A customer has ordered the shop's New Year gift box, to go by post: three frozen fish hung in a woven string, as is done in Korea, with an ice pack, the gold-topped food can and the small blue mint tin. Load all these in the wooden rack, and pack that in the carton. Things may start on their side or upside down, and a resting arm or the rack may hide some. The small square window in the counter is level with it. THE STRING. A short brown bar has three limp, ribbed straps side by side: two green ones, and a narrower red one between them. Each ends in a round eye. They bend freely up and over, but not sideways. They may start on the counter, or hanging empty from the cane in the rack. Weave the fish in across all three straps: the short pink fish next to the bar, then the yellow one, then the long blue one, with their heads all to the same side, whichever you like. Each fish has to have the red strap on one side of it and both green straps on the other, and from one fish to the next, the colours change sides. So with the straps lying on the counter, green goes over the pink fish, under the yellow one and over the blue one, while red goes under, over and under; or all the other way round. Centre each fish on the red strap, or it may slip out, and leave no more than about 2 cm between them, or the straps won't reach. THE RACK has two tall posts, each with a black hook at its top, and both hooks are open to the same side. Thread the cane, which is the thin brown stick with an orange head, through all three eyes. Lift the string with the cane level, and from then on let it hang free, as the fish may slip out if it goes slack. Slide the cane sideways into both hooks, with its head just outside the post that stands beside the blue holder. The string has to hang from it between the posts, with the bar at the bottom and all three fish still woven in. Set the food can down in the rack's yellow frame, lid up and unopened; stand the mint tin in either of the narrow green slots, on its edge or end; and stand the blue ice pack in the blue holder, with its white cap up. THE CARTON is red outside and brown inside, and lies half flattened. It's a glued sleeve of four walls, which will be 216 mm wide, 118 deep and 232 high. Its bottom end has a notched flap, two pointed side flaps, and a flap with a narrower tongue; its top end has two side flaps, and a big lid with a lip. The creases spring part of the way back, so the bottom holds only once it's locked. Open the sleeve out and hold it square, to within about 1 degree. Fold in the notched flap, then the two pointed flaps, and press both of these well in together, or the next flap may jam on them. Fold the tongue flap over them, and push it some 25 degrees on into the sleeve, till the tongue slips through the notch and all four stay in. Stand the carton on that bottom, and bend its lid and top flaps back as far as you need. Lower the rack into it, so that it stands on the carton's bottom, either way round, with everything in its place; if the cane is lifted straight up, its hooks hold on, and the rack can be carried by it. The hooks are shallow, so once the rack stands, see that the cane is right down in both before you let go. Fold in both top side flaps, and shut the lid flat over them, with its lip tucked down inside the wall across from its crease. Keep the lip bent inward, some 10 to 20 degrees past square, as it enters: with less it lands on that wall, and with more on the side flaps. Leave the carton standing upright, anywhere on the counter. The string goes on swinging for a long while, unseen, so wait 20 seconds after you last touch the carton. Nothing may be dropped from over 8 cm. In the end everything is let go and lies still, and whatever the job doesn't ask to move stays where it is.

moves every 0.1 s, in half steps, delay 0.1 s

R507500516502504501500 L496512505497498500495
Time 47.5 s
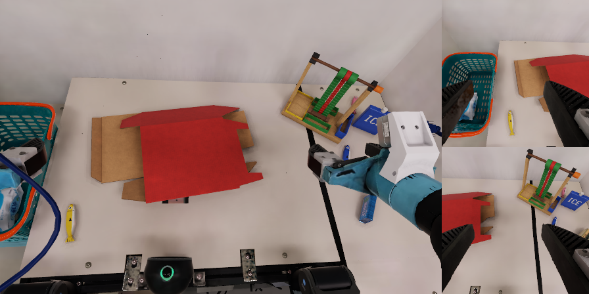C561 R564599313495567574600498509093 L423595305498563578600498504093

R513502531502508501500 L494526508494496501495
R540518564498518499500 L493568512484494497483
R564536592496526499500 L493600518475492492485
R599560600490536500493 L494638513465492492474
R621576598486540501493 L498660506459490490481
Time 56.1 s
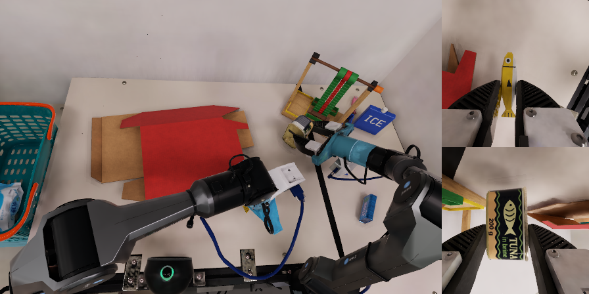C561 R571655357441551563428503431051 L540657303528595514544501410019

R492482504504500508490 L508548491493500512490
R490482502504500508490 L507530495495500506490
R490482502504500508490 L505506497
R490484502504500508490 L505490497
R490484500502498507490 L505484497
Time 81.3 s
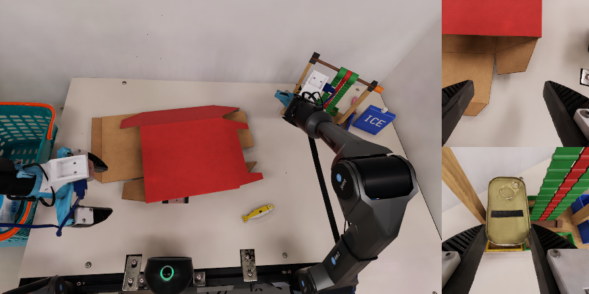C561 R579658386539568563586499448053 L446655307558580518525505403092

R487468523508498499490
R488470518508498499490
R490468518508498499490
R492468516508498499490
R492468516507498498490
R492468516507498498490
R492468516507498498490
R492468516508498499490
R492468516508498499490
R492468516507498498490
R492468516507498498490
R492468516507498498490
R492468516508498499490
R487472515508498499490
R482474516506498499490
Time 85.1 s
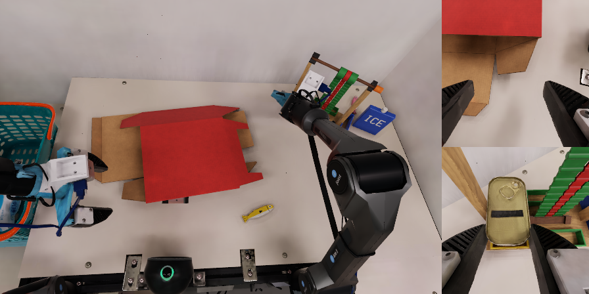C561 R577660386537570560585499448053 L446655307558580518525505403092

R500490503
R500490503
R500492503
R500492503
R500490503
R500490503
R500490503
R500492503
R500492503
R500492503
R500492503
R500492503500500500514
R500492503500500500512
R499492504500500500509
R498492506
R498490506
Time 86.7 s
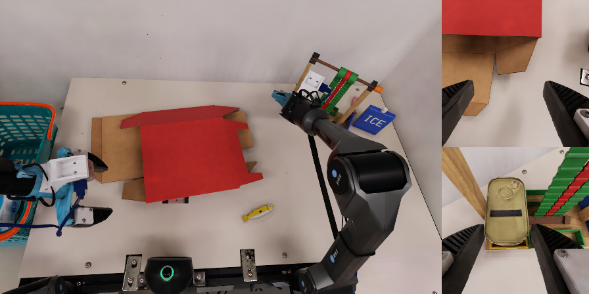C561 R578661386537571560586499448064 L446655307558580518525505403092

R498490506
R496490507
R496490507
R496490507
R496490505
R495490506
R496490507
R498490506
R495490506
R495490506
R498490506
R495490506
R495490506
R495490506
R495482493502502501500
R494474482499506502500
R486454467
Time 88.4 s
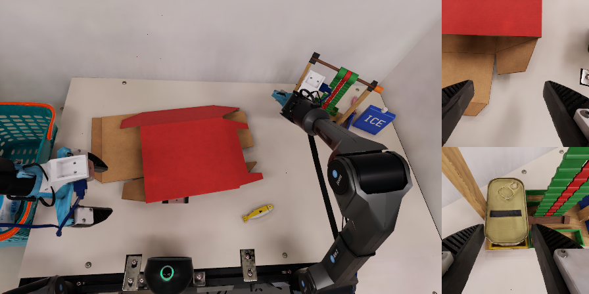C561 R578660386537571560585499448064 L446655307558580518525505403092

R477440452497504503500
R479438454503510513480
R488448459506518521480
R507450457512540539471
R522446451519556555480
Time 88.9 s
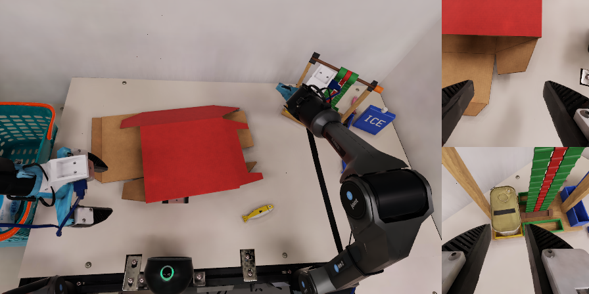C561 R576647379537572559580508441041 L446655307558580518525505403092

R544430453528576570490
R560414459534588578500
R569406474538592576500
R570404485540590574500
R568414496537578565500
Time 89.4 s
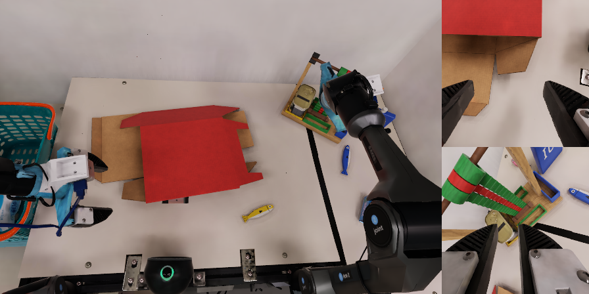C561 R587632370534577555523549416027 L446655307558580518525505403092

R563422505535568555500
R554436511530552543500
R545446514524542533500
R533466514516528524500
R523480513511520515500
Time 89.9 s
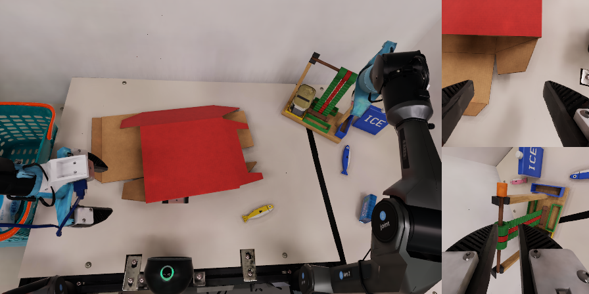C561 R599617371534575557473566430027 L446655307558580518525505403092

R510494510505510509500
R501500508502504504500
R499504507
R498504506
R498504506
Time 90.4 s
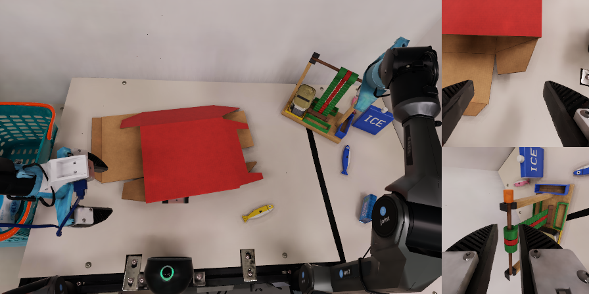C561 R602615372534574558463567436027 L446655307558580518525505403092

R498504506
R498504506
R498504506
R498504506
R498502506
R496502505
R497500503
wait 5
R501506511
R505514519
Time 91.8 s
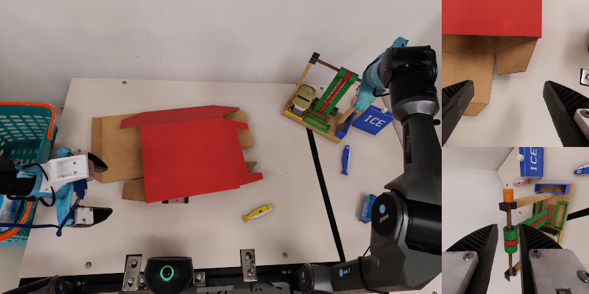C561 R602615372534574558463567436027 L446655307558580518525505403092

R510524526499500502500
R511528530
R513524529
R512518523
R512512517
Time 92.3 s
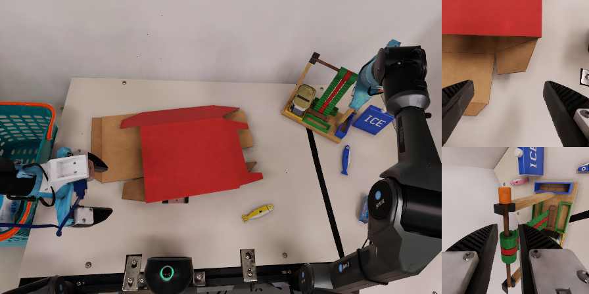C561 R604621377533576556462565434027 L446655307558580518525505403092

R510510513502500501500
R508506509
R506502505
R505498504
R503496503
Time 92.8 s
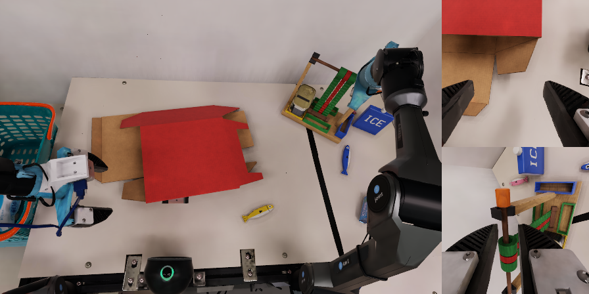C561 R605623378533576556461565435027 L446655307558580518525505403092

R503496503
R503496503
R503496503
R503496503
R503496503
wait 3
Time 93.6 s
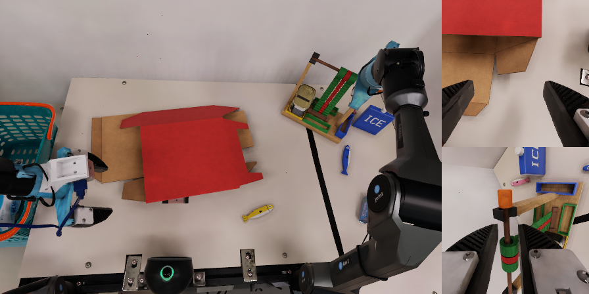C561 R605623379533576556461565435027 L446655307558580518525505403092

hold
R500500500500500500473
R500500500500500500473
R500500500500500500487
R498502499498500499494
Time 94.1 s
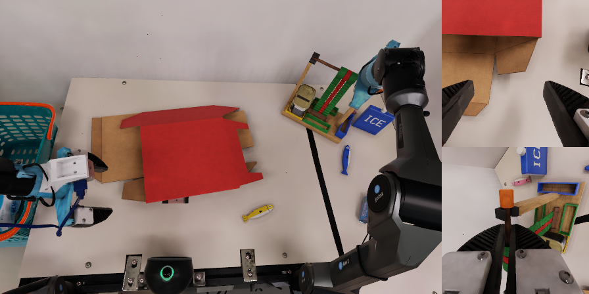C561 R605623379533575557462566435007 L446655307558580518525505403092

R498502499498500499494
R498502499500500500494
hold
hold
hold
hold
R498498499
R498496499
R498496499
R498496499
R498496499
R498496499
R498496499
R498496499
R500496497
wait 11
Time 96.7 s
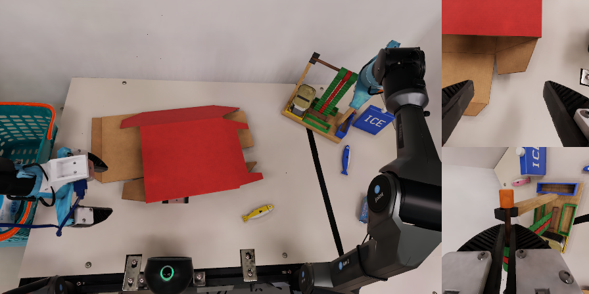C561 R605623379533576556462565435007 L446655307558580518525505403092

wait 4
R498498499
R497498497
R495498493
R495500491
R493504486
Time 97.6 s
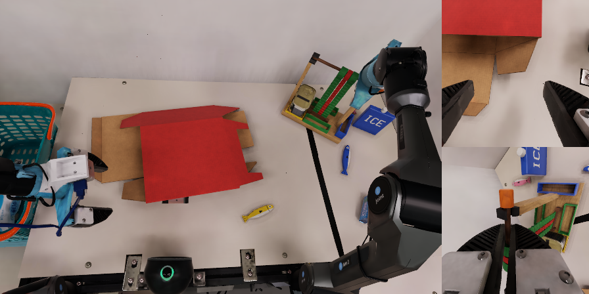C561 R605622378533575557462566435007 L446655307558580518525505403092

R491504485
R491504485
R493506486
R493506489
R496504492
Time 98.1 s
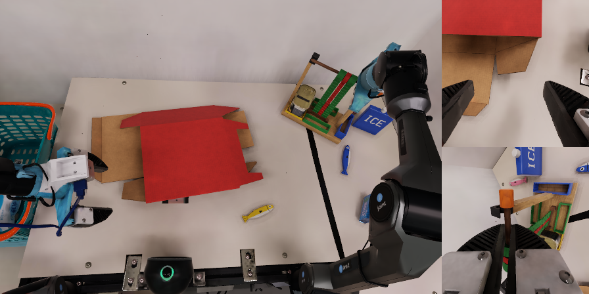C561 R604622375533576556462565435007 L446655307558580518525505403092

R500504497
R500504500
R502504501
R502504501
R502504501
R502504501
R502504501
hold
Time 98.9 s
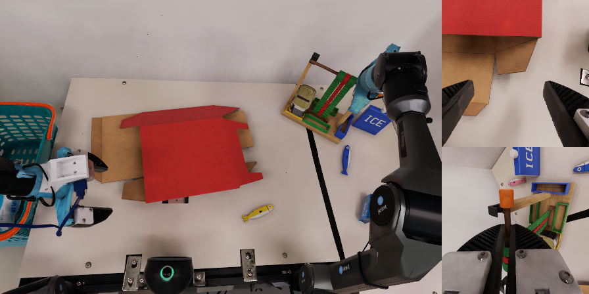C561 R603622375533576556461565435007 L446655307558580518525505403092

hold
hold
hold
hold
hold
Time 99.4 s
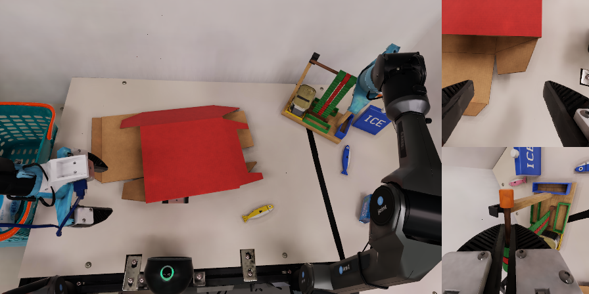C561 R603622375533575557461566435007 L446655307558580518525505403092

hold
hold
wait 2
R501492493497502500494
R501484486495502503494
R499468479496500502494
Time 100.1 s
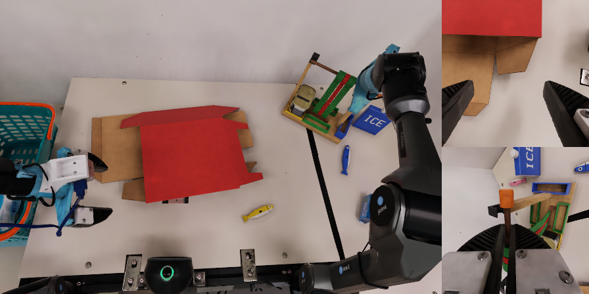C561 R603622374533576556461565435007 L446655307558580518525505403092

R494454476501498498494
R480460465504494498494
R470472452506492499494
R462490440502490501494
R459502437499490502494
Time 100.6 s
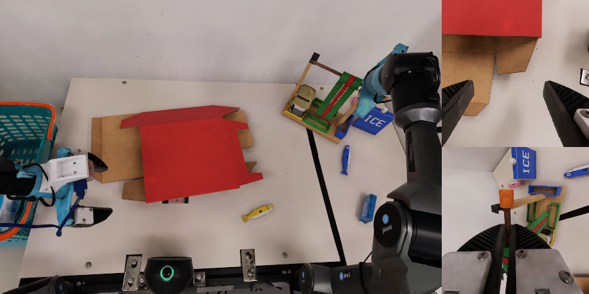C561 R601616366533576556463565434007 L446655307558580518525505403092

R454506439499488504494
R449508439501488506494
R447510435498482506494
R445512431495478506494
R446514427493476505494
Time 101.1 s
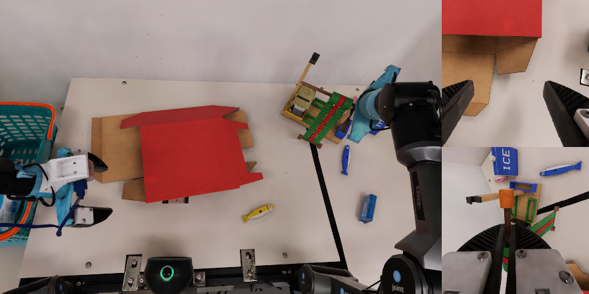C561 R592618352527578557467563430007 L446655307558580518525505403092

R448516425493476505494
R447518423492476504494
R447520423491476505494
R449522427492476504494
R451524431492476504494
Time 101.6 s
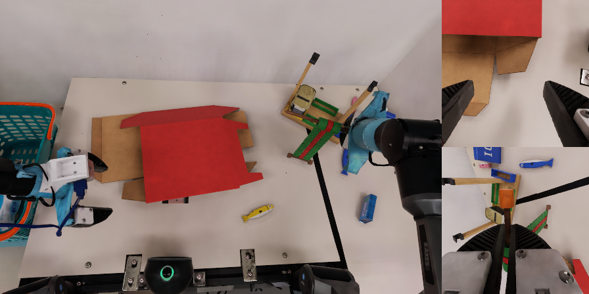C561 R583621336516580557477559423007 L446655307558580518525505403092

R464534452489480504494
R473542473483484504494
R486548501481488505494
R495552519481490505494
R501554540478492505494
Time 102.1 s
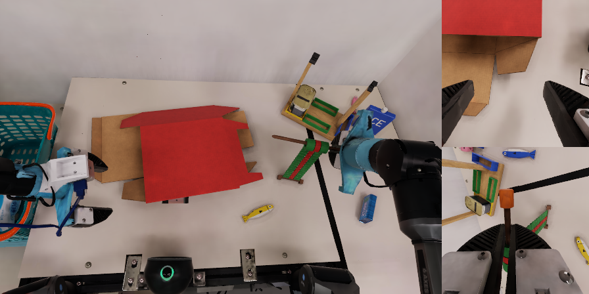C561 R577628328509585552486552416007 L446655307558580518525505403092

R505552554478492505494
R506544565481494505494
R508538569482494503494
R508540569481494505494
R508542566481494505494
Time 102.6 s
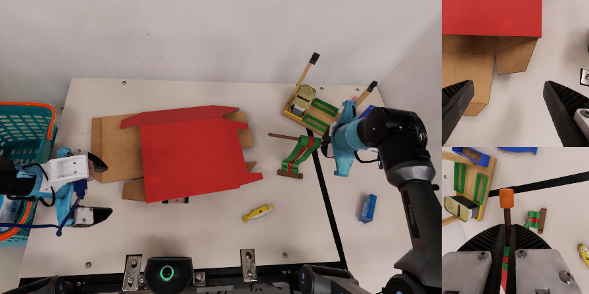C561 R579638339506592538490539408007 L446655307558580518525505403092

R504546561478492505494
R502550554475490505494
R502548554475490505494
R502548554478490505494
R502538548483492504494
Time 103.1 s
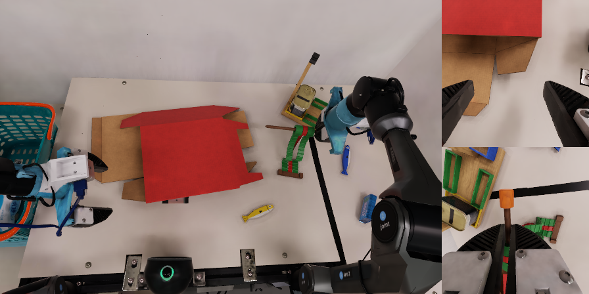C561 R580646351503596527494527404007 L446655307558580518525505403092

R501530540489494504494
R499518520492496504494
R496510507495498503494
R496506499496500505494
R497506497
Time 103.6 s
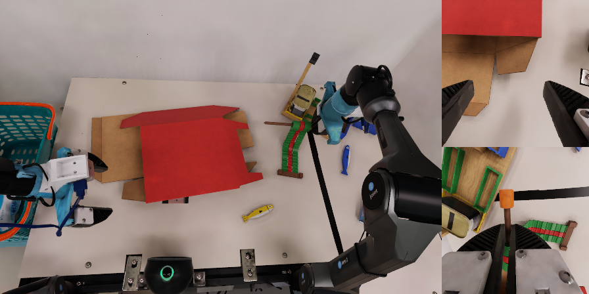C561 R581651359502598522498522402007 L446655307558580518525505403092

R497506497
R497506497
R497506497
R497506497
R497506497
R498504499
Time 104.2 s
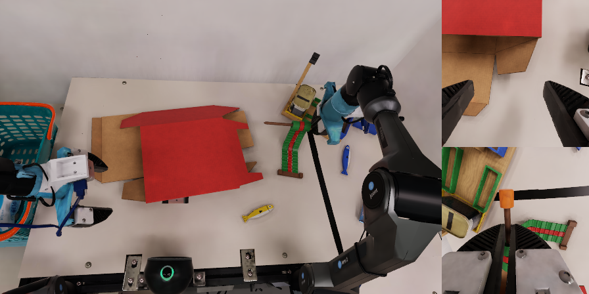C561 R581651359501598521498521402007 L446655307558580518525505403092

hold
hold
hold
R494500501497488497494
R490498502495476493494
R475496508497452487494
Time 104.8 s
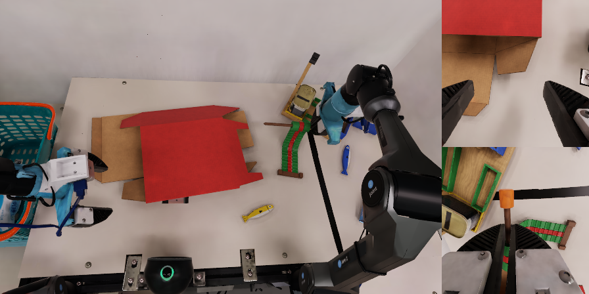C561 R581651359501598520500520402007 L446655307558580518525505403092

R463496513498434483494
R450496510498420480494
R446498505498416480494
R447500495497414482494
R446500489497414482494
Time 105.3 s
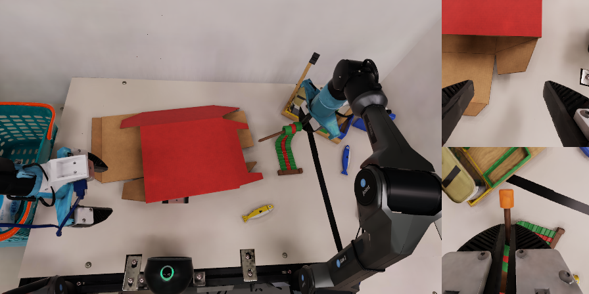C561 R573650361500598519541517411007 L446655307558580518525505403092

R448500481497414482494
R450500472497414482494
R455500463497414482494
R458498460497414482494
R462498455496414483494
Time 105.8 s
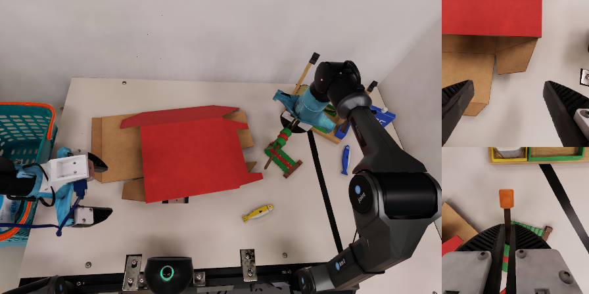C561 R561651357498599516589509455007 L446655307558580518525505403092

R464498452497414485494
R465498448497412485494
R467498446497412485494
R472498443499412486494
R476500441499414486494
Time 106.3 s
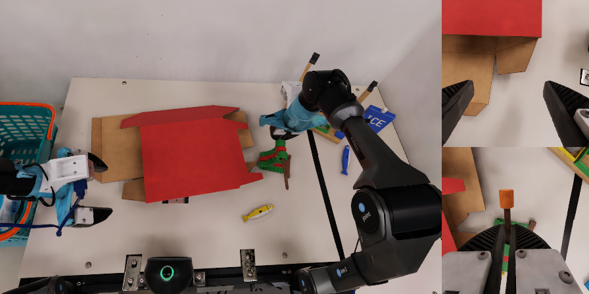C561 R554651349498599513600501508007 L446655307558580518525505403092

R483500439499414486494
R487500437499414486494
R496500439500414487494
R503500440500414487494
R512500442500412487494
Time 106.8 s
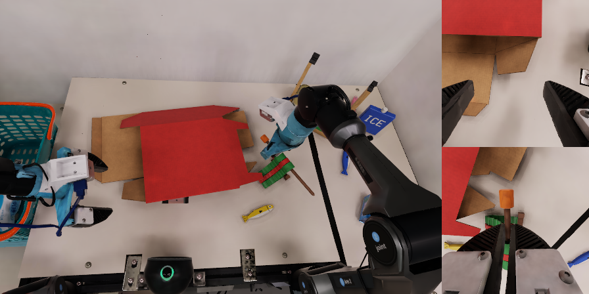C561 R550651337497599510573495568007 L446655307558580518525505403092

R516502443500412487494
R523506447500412487494
R529510449497412487494
R539514457497414487494
R545514462496414489494
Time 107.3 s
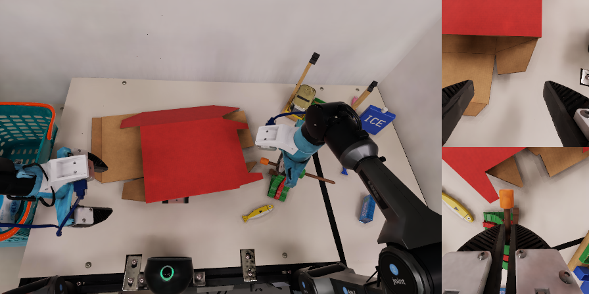C561 R553651326498600508519492598007 L446655307558580518525505403092

R544516469496418489494
R540516471498422490494
R533522463495440493494
R528526453494454495494
R521524455494470495494
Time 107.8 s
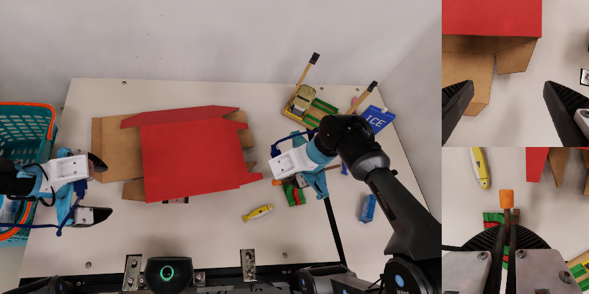C561 R560655319499600503467497594007 L446655307558580518525505403092

R515520463495480496494
R509512479498490499494
R508508491
R505504497
R504502498
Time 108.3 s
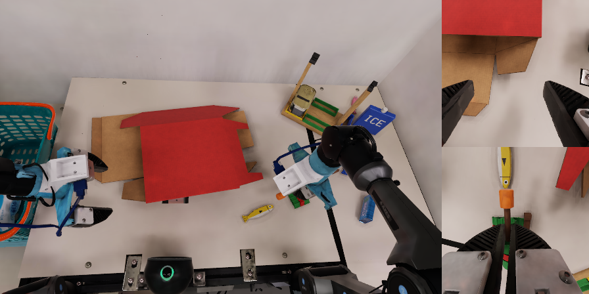C561 R562658314499600500457500590007 L446655307558580518525505403092

R504502498
R504502498
R504502498
R504502498
R503502497
hold
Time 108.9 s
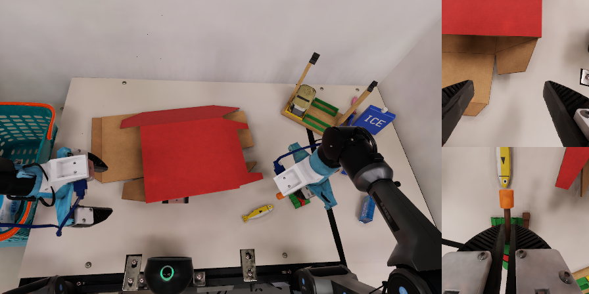C561 R562658314499600501457499590007 L446655307558580518525505403092

hold
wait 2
R497488503506500502494
R492476506512504507494
R487452513525506513494
R483432520534508518494
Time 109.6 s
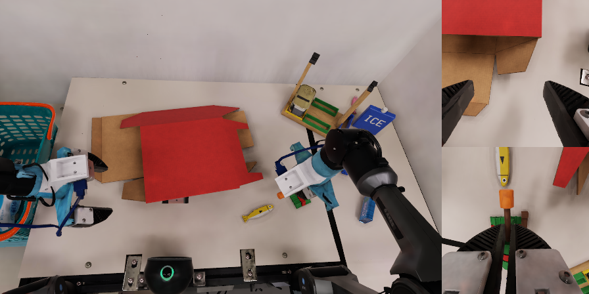C561 R562655314498600505458494590007 L446655307558580518525505403092

R481422526539510519494
R482420532539510519494
R483416543538508516494
R484414551540508515494
R484414557538506513494
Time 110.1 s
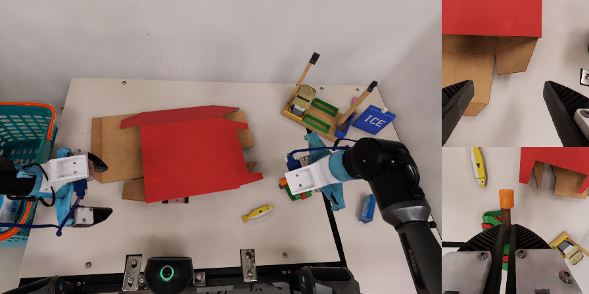C561 R560641318489595530465468588007 L446655307558580518525505403092

R483416561538506513494
R483426564532506511494
R482436566528506510494
R479452569518504507494
R477466572509504505494
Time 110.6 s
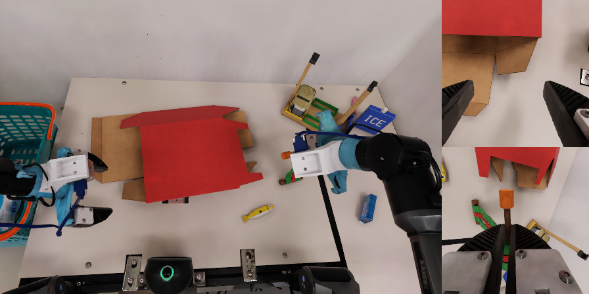C561 R558628329485586549471449581007 L446655307558580518525505403092

R474476575505504504494
R475482578
R476490576502504501494
R476494573
R483512548493502499494
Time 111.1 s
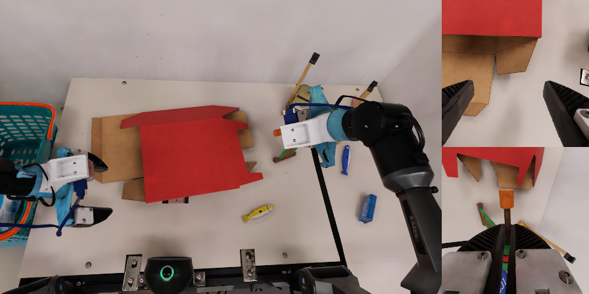C561 R554626342485586549472449581007 L446655307558580518525505403092

R490528525487502497494
R497540495483502496494
R503546471480502496494
R508548452480500496494
R512550442480500496494
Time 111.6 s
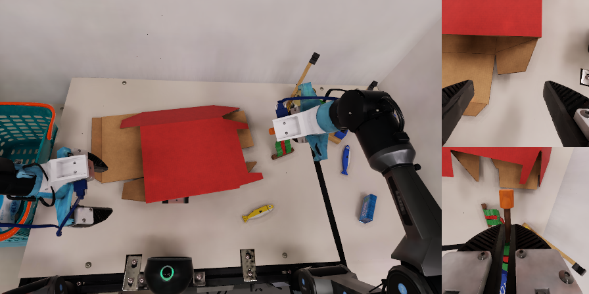C561 R554632344488590542472456585007 L446655307558580518525505403092

R515546437483500496494
R517542436484500494494
R519542436481500495494
R521544434479500493494
R522546435479500493494
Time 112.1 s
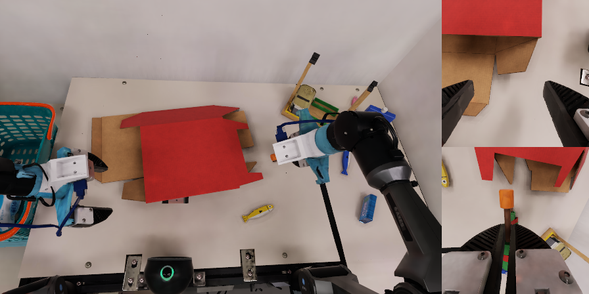C561 R557642331491595530471469590007 L446655307558580518525505403092

R522548435478500492494
R521548437479500493494
R521548437479500493494
R519548443481500495494
R518548447484500494494
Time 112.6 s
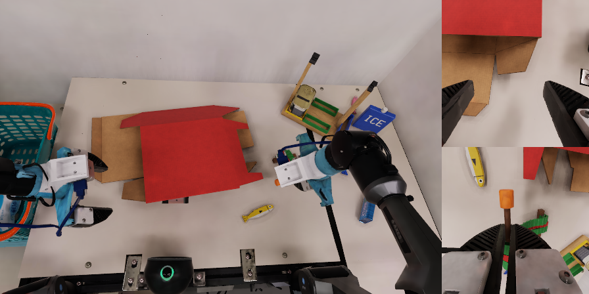C561 R561653318495599516470483594007 L446655307558580518525505403092

R517548452484500494494
R517548454487498494494
R516546459487500494494
R513546462488500495494
R511540468491500498494
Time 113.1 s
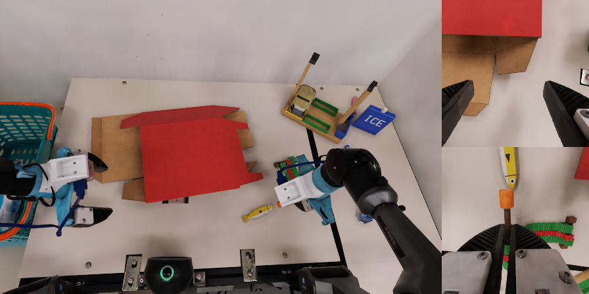C561 R564663308499600505469495595007 L446655307558580518525505403092

R510536472
R509532474
R507532472
R508526475
R505522478
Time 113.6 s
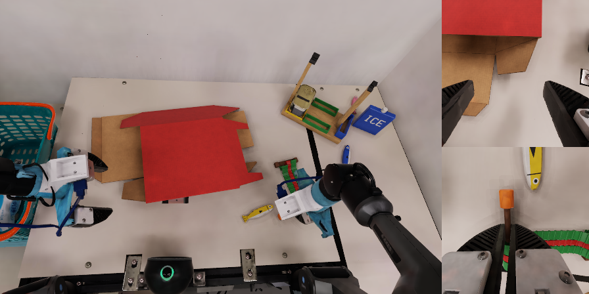C561 R566670302500600503470497595007 L446655307558580518525505403092

R502514488497500500494
R498508499
R499504502
R499504502
hold
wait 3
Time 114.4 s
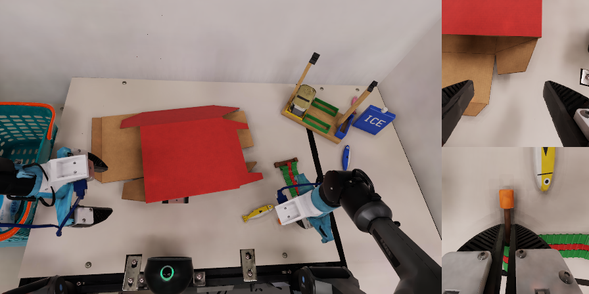C561 R567672300500600502469498595007 L446655307558580518525505403092

hold
hold
hold
hold
hold
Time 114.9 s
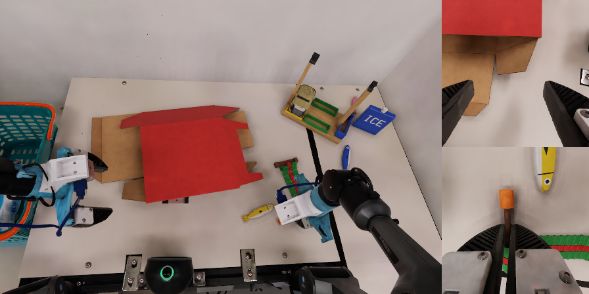C561 R567673300500600502469498595007 L446655307558580518525505403092

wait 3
R497486495493500499494
R496474489490500500494
R492452504490500500494
R490438518
R485430540509502502494
R482430550521502507494
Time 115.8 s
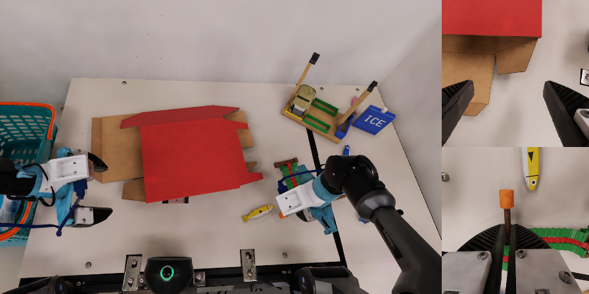C561 R566664303500600499469501595007 L446655307558580518525505403092

R478428557528502510494
R476422561532500511494
R476420561534500512494
R476420561532498511494
R476420561532498511494
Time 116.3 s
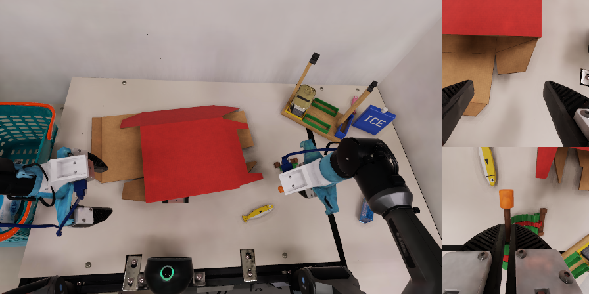C561 R562651315495599516471483594007 L446655307558580518525505403092

R477420562534500510494
R477424562531500510494
R478428565531500510494
R477430569531500510494
R477434572529498509494
